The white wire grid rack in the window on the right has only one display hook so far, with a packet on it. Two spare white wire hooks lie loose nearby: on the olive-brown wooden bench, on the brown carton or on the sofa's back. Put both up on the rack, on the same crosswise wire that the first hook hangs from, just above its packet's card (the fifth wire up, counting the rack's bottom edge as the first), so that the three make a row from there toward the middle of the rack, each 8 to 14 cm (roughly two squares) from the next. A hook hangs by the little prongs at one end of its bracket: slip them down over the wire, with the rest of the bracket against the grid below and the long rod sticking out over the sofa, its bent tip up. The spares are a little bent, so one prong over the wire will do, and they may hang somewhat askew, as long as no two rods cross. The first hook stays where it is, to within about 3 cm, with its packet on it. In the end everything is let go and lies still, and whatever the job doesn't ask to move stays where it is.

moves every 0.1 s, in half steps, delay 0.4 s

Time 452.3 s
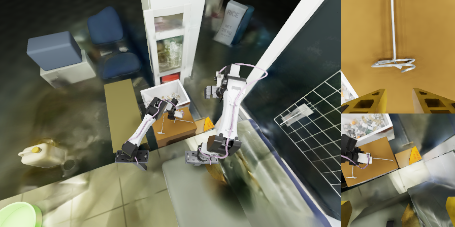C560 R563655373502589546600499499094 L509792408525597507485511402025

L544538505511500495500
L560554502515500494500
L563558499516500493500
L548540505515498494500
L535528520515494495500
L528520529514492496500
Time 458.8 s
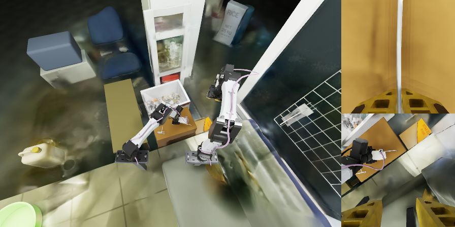C560 R564673379494597524595512471034 L520804403527595512484517403003

R487586506457558541500 L508398549524468461498
R486586504454558540500 L506384554526466460498
R487584501454558540500 L500366555527464458498
R486580497454558540500 L496352556528464455498
R485576496454558540500 L496344550528466455498
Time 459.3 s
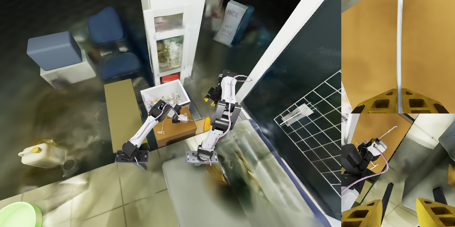C560 R564692384478597502575519437034 L521794404538590524499526403003

R482572495452558541500 L495338544528466455498
R480568494450558541500 L501338528528470455498
R479564492451558543500 L505338515530472454498
R479556496451560543500 L514346503533474455498
R478550499453560542500 L525352491534474459498
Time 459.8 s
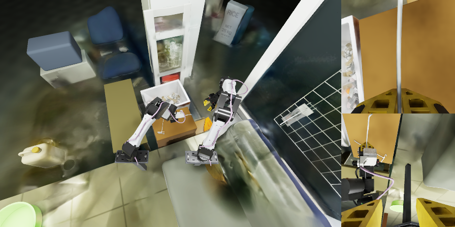C560 R564710385456589488546511412034 L516780404546580538524530408003

R473544503451558543500 L537364480537476460498
R470540507449558544500 L550372469538478462498
R468532512449558544500 L554388474539478463498
R467524519449560544500 L553398481538476466498
R463514529448560545500 L547414512533478470498
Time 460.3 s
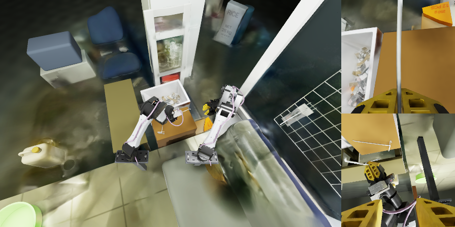C560 R563725385434573485513491401034 L514762399553567552543531415003

R460508537447558547500 L535434535527480477498
R455502542448554547500 L520454546519484483498
R450494541450550546500 L509468546514486487498
R445488535458540538500 L500476530509488492498
R440490533464532533500 L493478523508490494498
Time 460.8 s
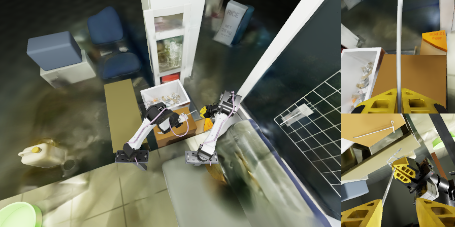C560 R558735387416554493486465407034 L526752388558552562551536422003

R446492521474522525500 L492476521508490494498
R456498508476516519500 L493476518508492494498
R474496500479512516500 L493476518508492494498
R484494498482510514500 L493476518508492494498
R489492496484508514500 L495478518508494494498
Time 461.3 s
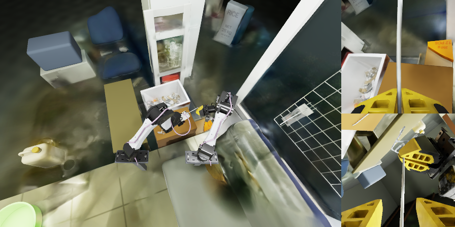C560 R551737395408538505473446420034 L529750392558548566555536425003

R490492493483506512500 L497480512507496495498
R490492491483506512500 L499484507505498496498
R490492491483506512500 L501490502
R490492491485506511500 L500494500
R492494491486504508500
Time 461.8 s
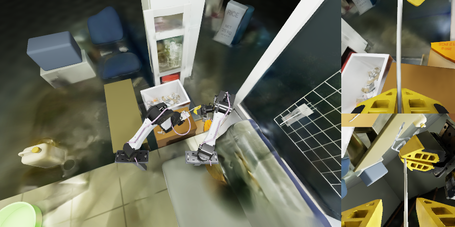C560 R548738396407536507472443422034 L528749394557546568558537427003

R493496490490502507500
R495496493493500503500
R498498495
hold
hold
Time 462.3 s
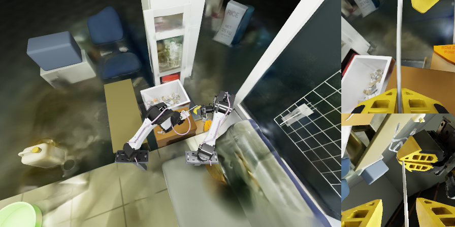C560 R547737396406532508472439426034 L528748395557543570559538428003

hold
hold
L502496499
L502498499
L503496501
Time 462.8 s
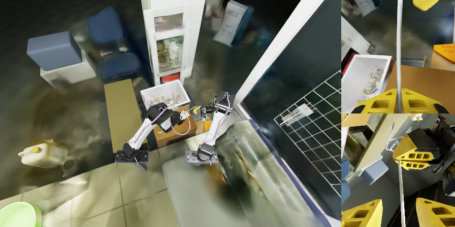C560 R546737395405531508473436428034 L527748394557544570559538428003

L503496501
L503496501
hold
hold
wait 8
R477506501
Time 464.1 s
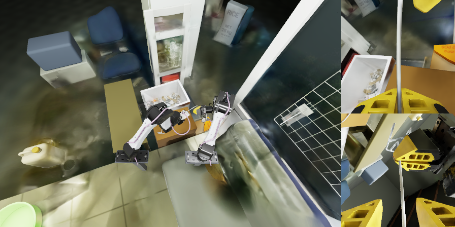C560 R546737395405531508473436428034 L527748394557544570559538428003

R460512502
R459510505
R464500518506504499500
R475492528511508500500
R480486529511508500500
R484482533512508501500
R485478531512508501500
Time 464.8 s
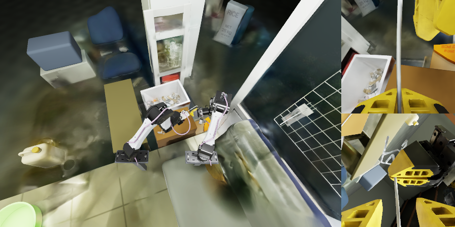C560 R539741392405532502476433430034 L527748394557544570559538428003

R489478529512508501500
R490476526510508502500
R491476530512508501500
R488476527511506504500
R490474526511506504500
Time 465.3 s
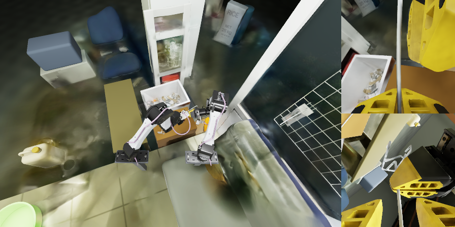C560 R535744392406533503474434430034 L528748395557544570559538428003

R494472527511506504500
R500472524511506504500
R502470525511506504500
R502470525511506504500
R502470525511506504500
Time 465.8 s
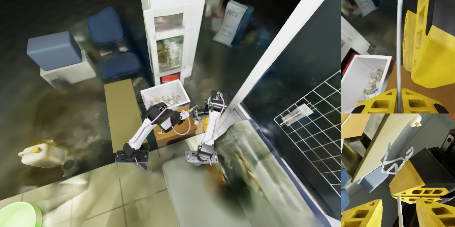C560 R532745392406534504474434430034 L528748395557544570559538428003

R503474521510504502500
R501482513505502502500
R502494505
hold
R501500502500500500466
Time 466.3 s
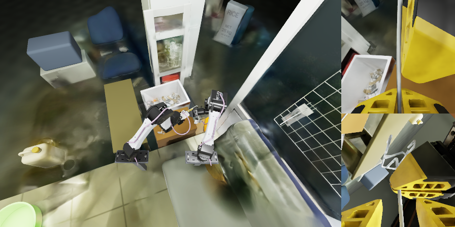C560 R532742394406533506473436428034 L528748395557544570559538428003

R501500502500500500466
R501502502500500500487
R500502500
hold
hold
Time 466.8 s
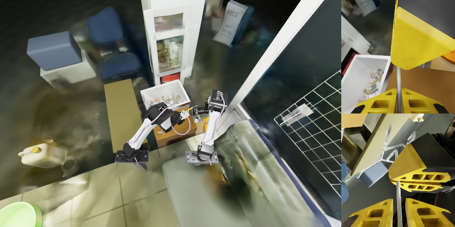C560 R532741395406532507473437427008 L528748395557544570559538429003

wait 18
L499502498500500500522
L498502496500500500522
R502502499 L487494486500500500516
L477486477
R510504502499500498497 L460466459
R518504507502498495497 L453444447505496496500
R537492504509492481497 L429444448491486495500
